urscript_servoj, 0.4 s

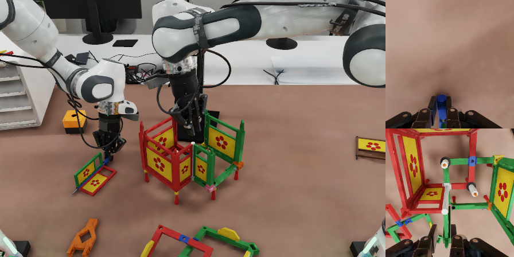R joints 93 25 -39 -94 19 97 3, 268 -14 255, -20 -20 -96, 72 -70 0, 19. L joints -5 29 -24 -124 17 135 -13, 419 294 19, -22 11 -97, -46 -89 0, 14. Camera -502 0 817, 81 -1 -59, 0 -100 1
servoj([1.6186, 0.4309, -0.6815, -1.6400, 0.3309, 1.6869, 0.0580]) # right
rq_move(196) # right
servoj([-0.0926, 0.5126, -0.4157, -2.1655, 0.2960, 2.3561, -0.2319]) # left
rq_move(213) # left

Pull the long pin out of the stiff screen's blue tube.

rq_move(198) # right
servoj([-0.1162, 0.5791, -0.4022, -2.0492, 0.3011, 2.3114, -0.2263]) # left
rq_move(254) # left
